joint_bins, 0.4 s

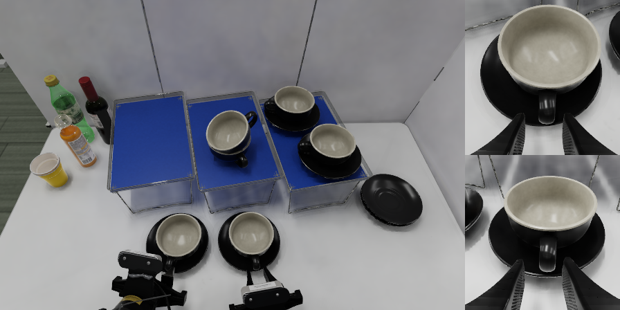R joints 93 118 -31 86 -64 -11, 189 -44 63, 90 17 -41, 19 -98 0, 30. L joints -71 82 -11 -84 -39 33, 192 161 74, 69 -14 -71, -20 -98 0, 30. Camera 1 8 732, 61 0 -79, 0 -100 0

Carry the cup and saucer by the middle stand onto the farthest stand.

124 94 156 106 137 89 56 105 122 123 108 122 107 55
